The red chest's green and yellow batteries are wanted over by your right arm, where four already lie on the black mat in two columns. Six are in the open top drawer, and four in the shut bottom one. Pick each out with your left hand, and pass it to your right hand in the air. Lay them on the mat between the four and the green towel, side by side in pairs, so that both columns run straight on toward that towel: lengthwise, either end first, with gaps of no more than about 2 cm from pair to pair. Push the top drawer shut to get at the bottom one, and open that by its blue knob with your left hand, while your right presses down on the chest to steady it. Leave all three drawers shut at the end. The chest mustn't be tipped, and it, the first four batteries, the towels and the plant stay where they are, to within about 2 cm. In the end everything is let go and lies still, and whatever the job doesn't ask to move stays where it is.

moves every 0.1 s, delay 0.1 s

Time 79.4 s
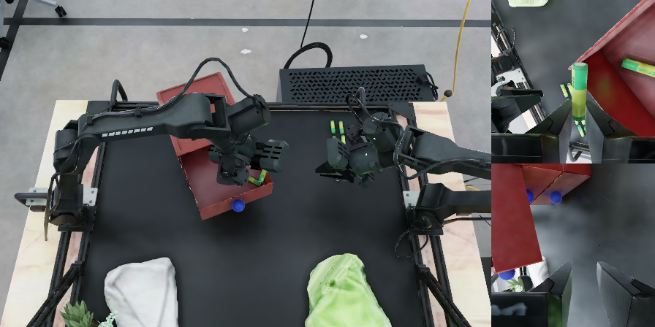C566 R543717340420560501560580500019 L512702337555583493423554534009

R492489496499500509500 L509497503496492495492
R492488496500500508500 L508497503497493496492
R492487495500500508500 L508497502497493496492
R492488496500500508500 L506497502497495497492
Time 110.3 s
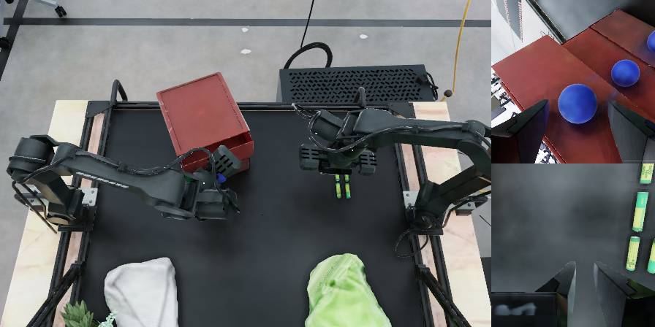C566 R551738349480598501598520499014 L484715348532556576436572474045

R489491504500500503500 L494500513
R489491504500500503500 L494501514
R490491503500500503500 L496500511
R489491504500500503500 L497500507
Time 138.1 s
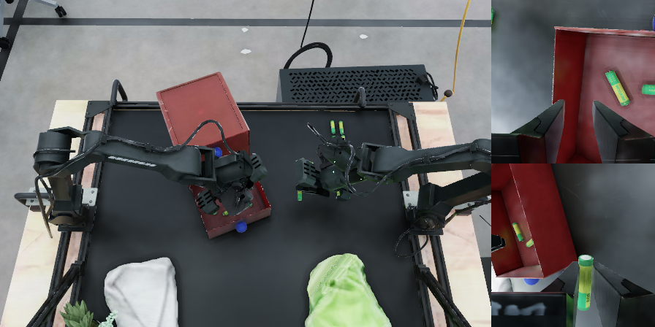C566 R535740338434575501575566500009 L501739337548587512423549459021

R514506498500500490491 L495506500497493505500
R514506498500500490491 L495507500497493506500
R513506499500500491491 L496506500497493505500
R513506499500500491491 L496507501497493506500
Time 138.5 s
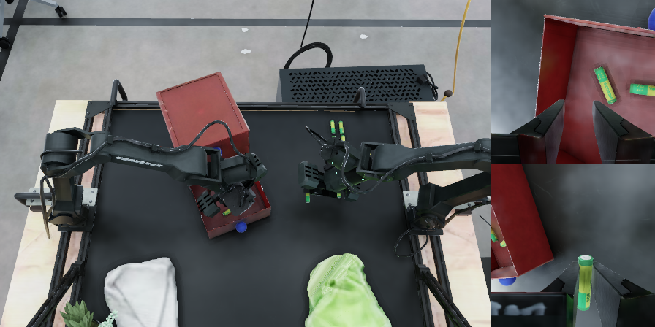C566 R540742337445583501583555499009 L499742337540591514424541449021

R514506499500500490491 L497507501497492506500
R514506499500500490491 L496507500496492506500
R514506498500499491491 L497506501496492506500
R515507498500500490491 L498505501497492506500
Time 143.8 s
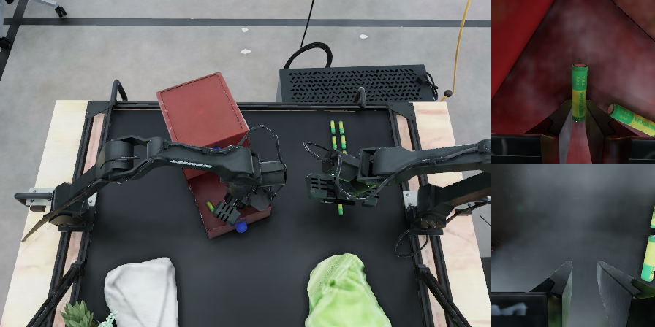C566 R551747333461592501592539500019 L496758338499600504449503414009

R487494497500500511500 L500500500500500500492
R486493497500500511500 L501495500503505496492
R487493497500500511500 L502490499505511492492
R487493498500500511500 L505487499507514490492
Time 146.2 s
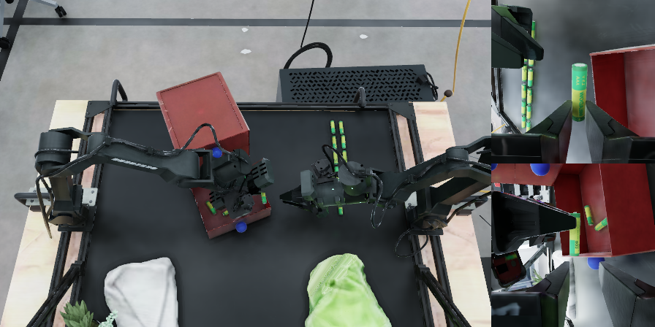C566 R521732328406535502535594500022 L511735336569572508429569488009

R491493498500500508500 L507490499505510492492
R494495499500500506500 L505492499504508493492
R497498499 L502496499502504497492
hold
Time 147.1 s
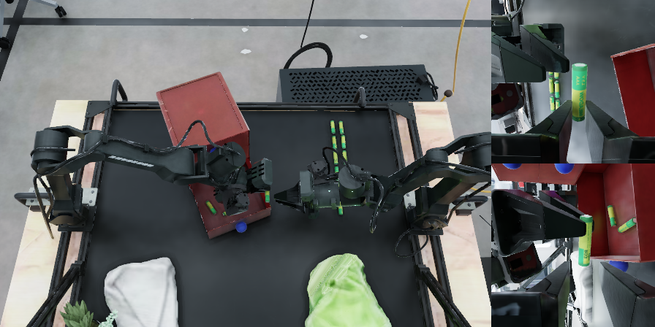C566 R518730328403524502524597501022 L514731335577564502436577501009

R486503501
R490502500
R493502500
R495501500
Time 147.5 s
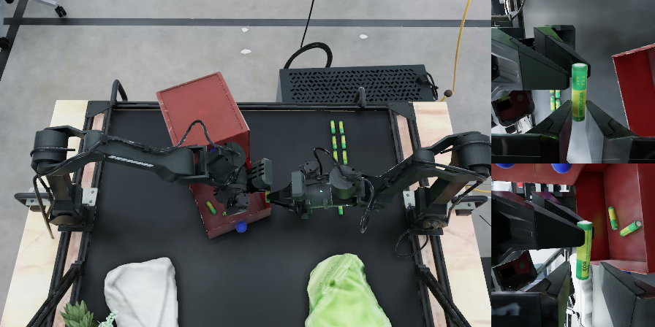C566 R513731328403524502524597501022 L514731335577564502436577501009

R496500500
R498500500500499500477
R500500500500499500477
R500499500500500501489
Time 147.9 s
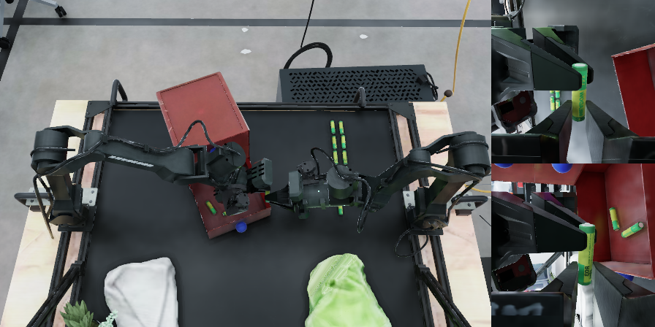C566 R512731328403524502524597501010 L514731335577564502436577501009

R500500499500500500491
R500501500500500500491
R500500500500500500491
L500499500500500499514
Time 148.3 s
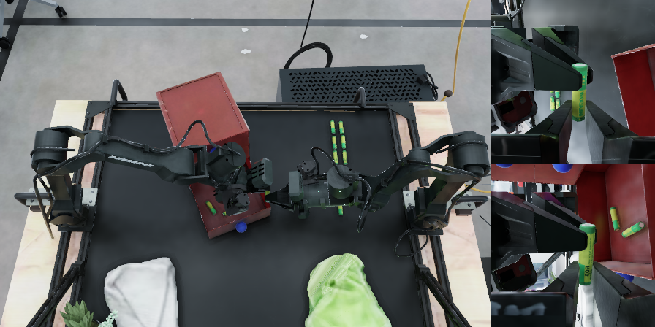C566 R512731328403524502524597501009 L514731335577564502436577501009

L500499500500500499513
R501500500 L498498500500501500510
R502499500 L496498499
R508502500500500496491 L494499498502502502500
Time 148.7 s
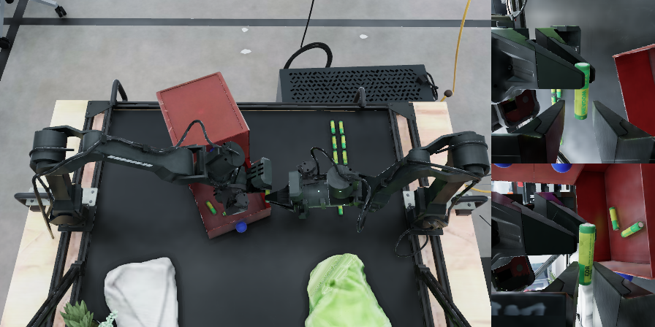C566 R512731328403524502524597501009 L513730335577563501437577501021

R512504500500500492491 L493500496503504504500
R514507500500499490491 L492502496503506505500
R514506500500499491491 L493501496503505505500
R514505500500500491491 L493501495503506505500
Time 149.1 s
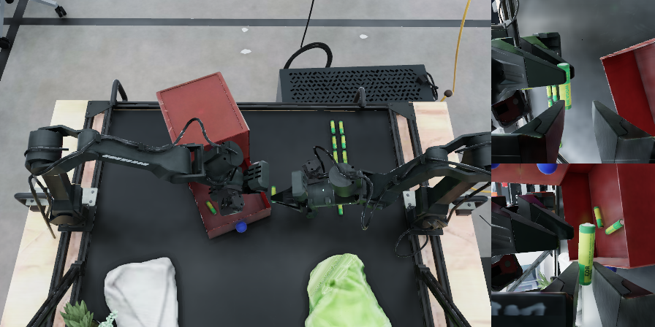C566 R518733329406535501535594500009 L510731334574568499433573509021

R514506499500500491491 L493502494504507506500
R514506499500500491491 L493504494504507506500
R514506499500500491491 L494504494504507506500
R514505500500500491491 L494504494504507506500
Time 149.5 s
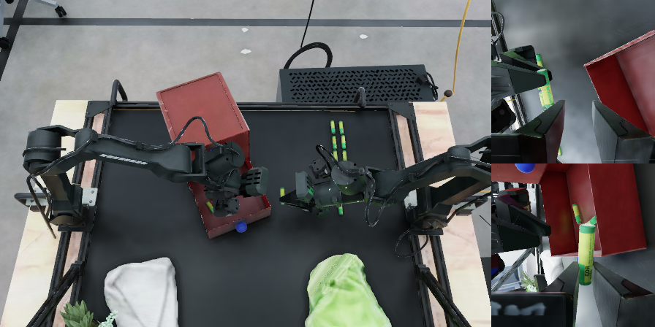C566 R523735328411545501545589500009 L508731332568573496429568517021

R514505500500500491491 L494503494504507506500
R513505500500500491491 L494504494504507506500
R513505499500499491491 L493504494504508507500
R514505500500499491491 L493505494504508507500
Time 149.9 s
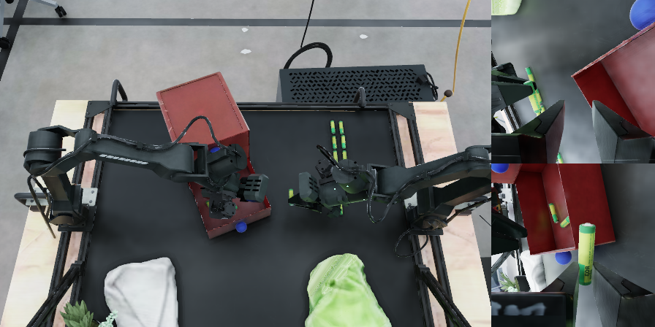C566 R528737328417556501556583500009 L505733330562578494426561528021

R514505500500500491491 L494504495504508506500
R514505500500500490491 L493504496504507506500
R514504500500500491491 L493504496505508507500
R514505500500500491491 L493504496505507507500
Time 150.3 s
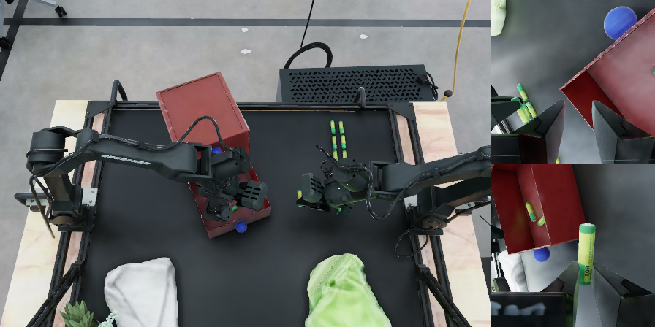C566 R535740328427568501568573500009 L502734327552585492424551541021

R514505500500500491491 L493504496504507506500
R514505500500500491491 L492505496504508506500
R514505500500500491491 L492505497504508506500
R514505501500500491491 L492505497504507507500
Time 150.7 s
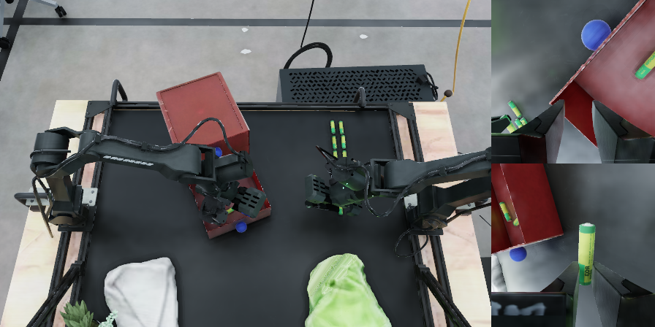C566 R540741328435576500576565500009 L499736326545589492425543550021

R514505500500500491491 L492505497504507507500
R514505500500500491491 L491505498504507507500
R513505500500499491491 L492504498504507506500
R514505500500499491491 L492504499504507506500
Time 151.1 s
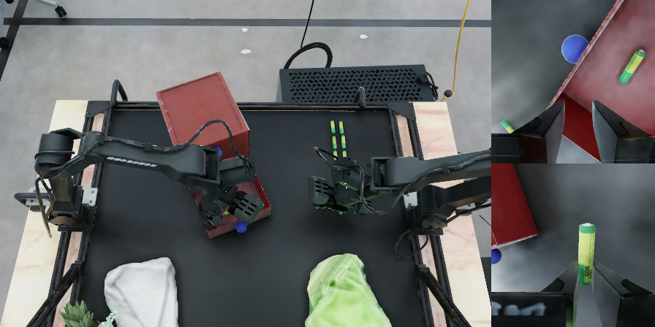C566 R546743328445584500584555499009 L495737325536593493427533560021

R514505500500500491491 L492506498504507506500
R515505500500500490491 L492506499504507506500
R514505500500500491491 L492505499504507506500
R514505500500500491491 L492505500504507506500
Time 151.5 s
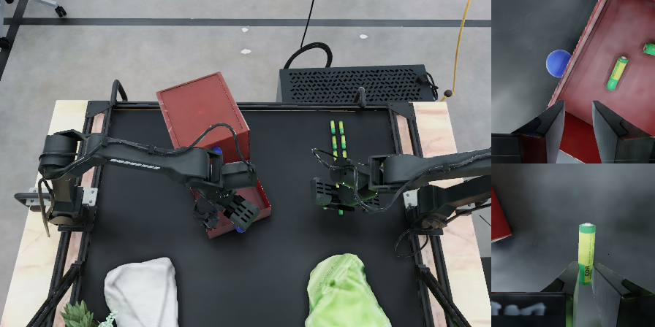C566 R551745328456590500590544500009 L492739324528596494431524568021

R514505500500500491491 L492506500505508507500
R514505500500500491491 L492506499504508507500
R514505500500500491491 L493506501504507506500
R515505500500500490491 L493507502504507506500
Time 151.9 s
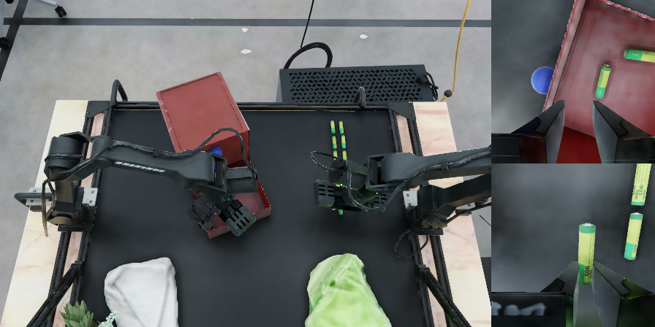C566 R558747328469595500595531500009 L489741324518598498438513577021

R515505500500500490491 L493508502504507506500
R514505500500500491491 L493508501504507506500
R514505500500499491491 L495508501502504504500
R513505500500499491491 L496508502
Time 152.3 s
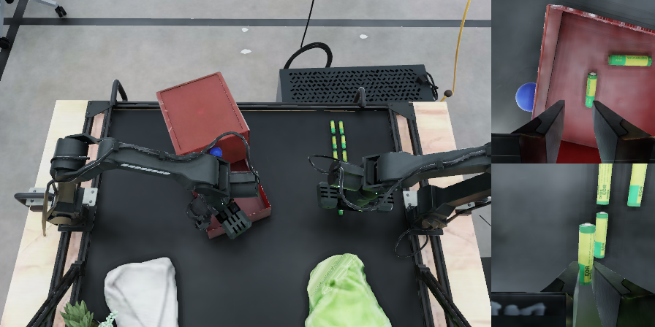C566 R563749328481598500598519500009 L486743325512599501444506583021

R513504500500500492491 L497508503
R512504500500500493491 L497507503
R509503500500500494491 L497506502
R506506500500500496491 L499504501
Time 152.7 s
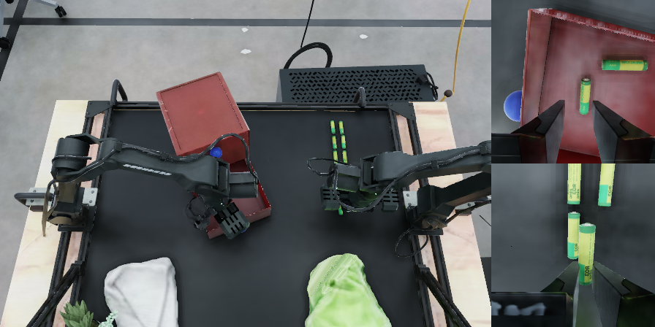C566 R568751328492600500600508500009 L485746326511599501444505583021

R503507500 L499502501
R503508500500500498491 L499502500
R502507500 L499502501
R503507500
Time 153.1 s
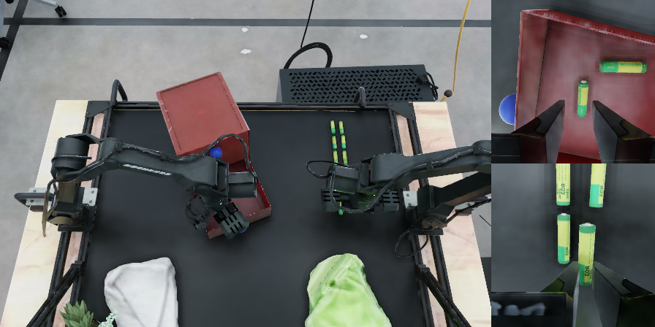C566 R569753328495600500600505500009 L485747326511599501444505583021

R503507499500500498491 L500501500
R502506500 L500501500
R501505500
R501504500 L499502501
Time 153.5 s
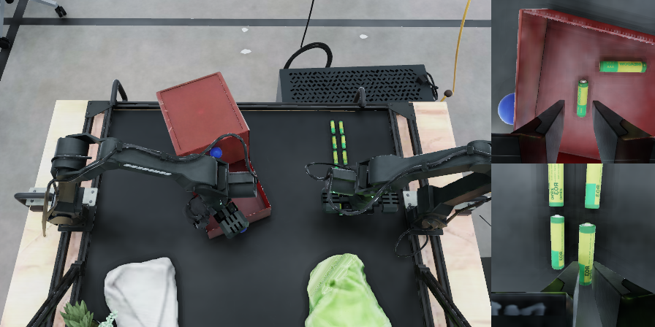C566 R570756328496600500600504500009 L485747327511599501444505583021

R502505500500500498491 L500502500
R502505500 L500502501
R502505499
R502505499
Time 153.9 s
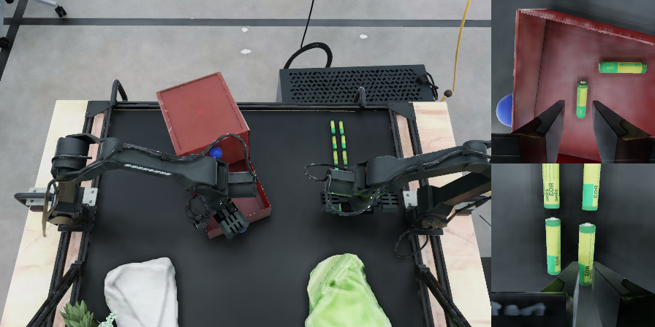C566 R571757328498600500600502500009 L485747327511599501444505583021

R502505500500500499491
R501505500 L499502500
R502505500500500499491 L499502501
R502503500
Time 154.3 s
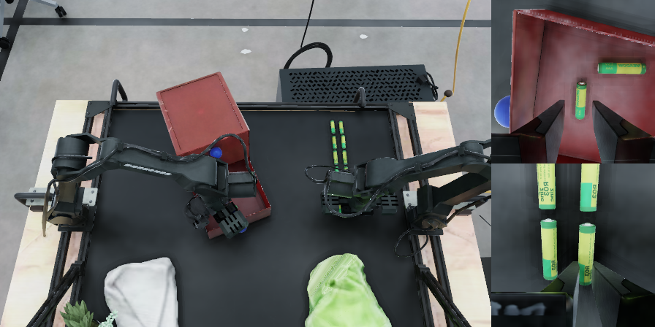C566 R571759328499600500600501500009 L485748327511599501444505583021

hold
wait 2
R500501499500500500514 L501505500
R500501500500500499510 L502510501
R500495500500500499507 L502514501500499500500
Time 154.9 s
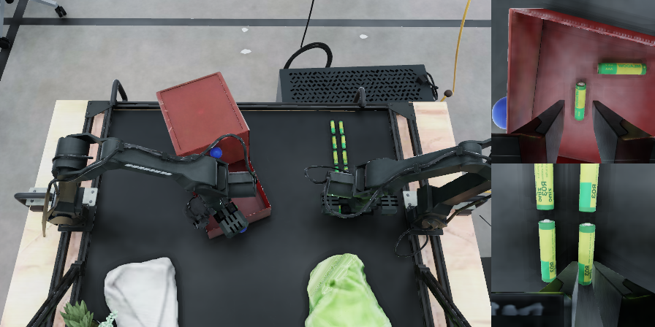C566 R571759328499600500600501500015 L485749327511599501444505583021

R502489500 L502515501
R501488499 L502512502
R499489500 L502511502
R497489500 L502511502
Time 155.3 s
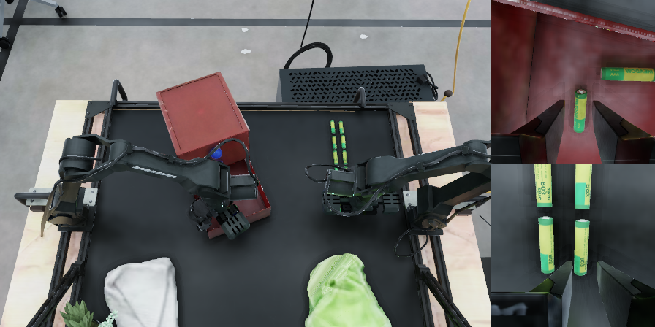C566 R572756328500600500600500500018 L486755328511599501444505582021

R494489501500500504500 L502510501
R492490501500500507500 L501508501
R490493502500500508500 L501505501
R489495501499500508500 L501503501
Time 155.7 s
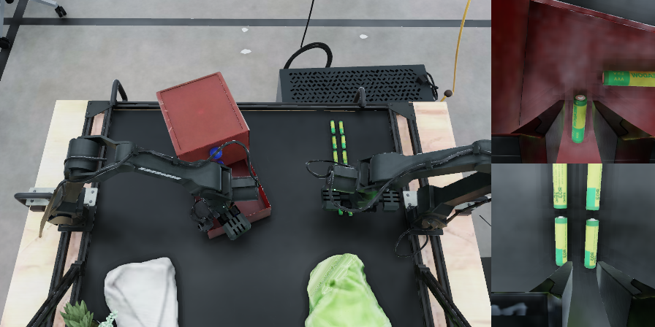C566 R569752329493600501600507500018 L486758328511599501443505582021

R488495502499500509500 L501501501501500500480
R487495502500500509500 L500500501501500500480
R489496502500500507500 L500499500500500500490
R489496501500499507500 L500500500500500500492
